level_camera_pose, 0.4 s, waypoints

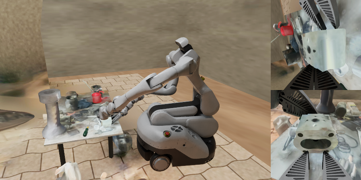R -209 845 1530, -71 58 -40, -49 0 87, 41. L -303 772 1478, -50 56 67, 15 81 -57, 0. Base. Camera 863, 0 34 94, 100 0 0
R448711633429558460451500587041 L424693619450556567515581443000 B500500500

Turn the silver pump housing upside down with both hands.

R448711632429557460451500587042 L428689621451556566514581442000 B500499501
